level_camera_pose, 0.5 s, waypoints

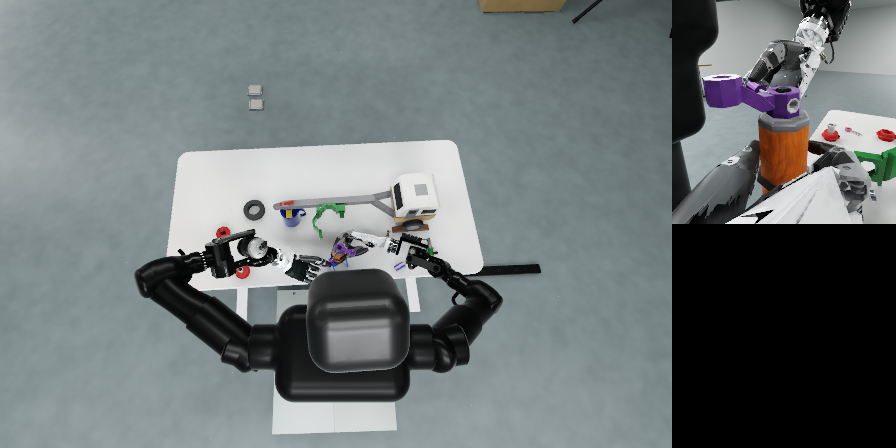R 22 1038 289, -87 0 -49, -49 -1 87, 39, tips -17 114 200, -17 170 214, -29 117 165, -49 121 160, -70 124 156. L -4 996 236, 100 1 4, -1 100 0, 12, tips 20 112 205, 22 157 209, 30 114 158, 51 119 153, 72 125 149. Camera 1207, 1 94 35, 100 -1 0
R506759322413500451451499587039t500500500i500500500m500500500r500500500l500500500 L499749309600501504499600500012t500500500i500500500m500500500r500500500l500500500

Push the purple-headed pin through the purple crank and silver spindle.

R506759322413500451451499587000 L500748310600501504499600500000t500499500
